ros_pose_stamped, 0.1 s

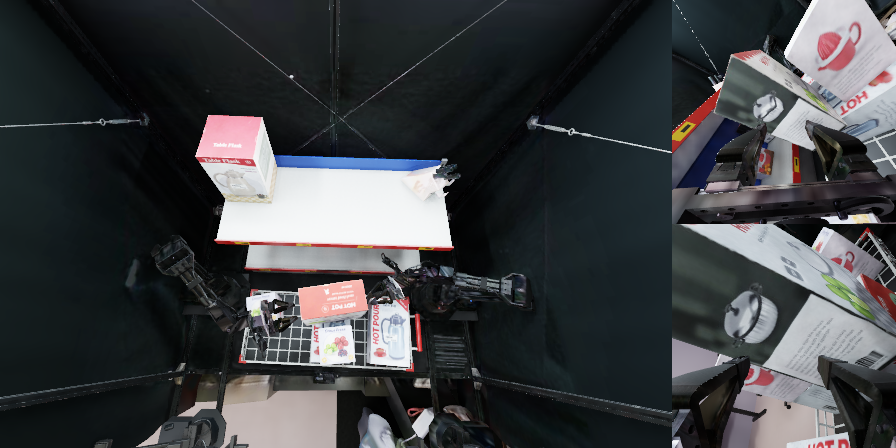R -53 -145 279, -41 90 -14, 46 7 -89, 55. L -106 132 285, 23 -97 -4, -55 -9 -83, 55. Camera -216 -6 1286, 41 -1 -91, 2 -100 2
right_pose: {position: {x: -0.0534, y: -0.1448, z: 0.2788}, orientation: {x: -0.682, y: -0.323, z: -0.013, w: 0.656}}
right_gripper: {position: 0.0552}
left_pose: {position: {x: -0.1060, y: 0.1323, z: 0.2846}, orientation: {x: 0.289, y: -0.662, z: 0.680, w: 0.125}}
left_gripper: {position: 0.0552}

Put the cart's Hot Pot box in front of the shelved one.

right_pose: {position: {x: -0.0571, y: -0.1229, z: 0.2782}, orientation: {x: -0.683, y: -0.320, z: -0.014, w: 0.657}}
left_pose: {position: {x: -0.0953, y: 0.1076, z: 0.2825}, orientation: {x: 0.293, y: -0.662, z: 0.680, w: 0.115}}
